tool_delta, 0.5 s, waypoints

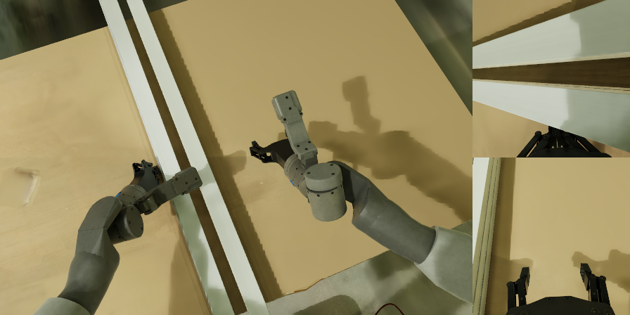R 75 904 433, -27 67 69, 93 0 37, 69. L -181 991 401, 12 70 70, 35 63 -69, 0. Camera 1008, 0 92 40, 100 0 0

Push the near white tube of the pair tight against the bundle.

R500500500500500500501 L522503509500501500500
